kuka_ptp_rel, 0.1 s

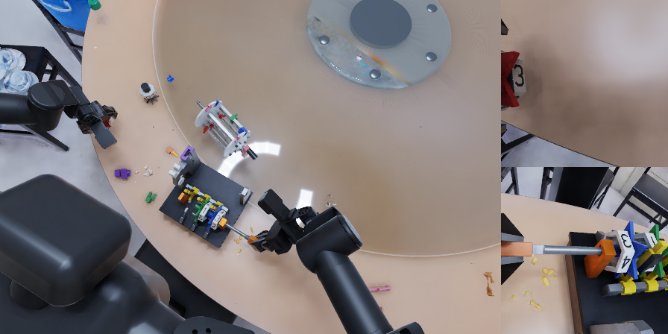R joints -56 -72 84 -121 -37 41 61, 224 -207 113, -45 47 -76, 86 1 -51, 14. L joints -60 87 -102 -116 -28 23 -54, 294 460 47, 9 25 -97, -93 37 1, 83. Camera 162 -221 1010, 26 16 -95, 52 -85 0

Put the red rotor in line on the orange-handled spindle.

R: GRIP(0.0)
L: PTP_REL {A1 -0.82, A2 -0.98, A3 0.64, A4 0.01, A5 -0.56, A6 -0.60, A7 -1.87}
L: GRIP(41.6)
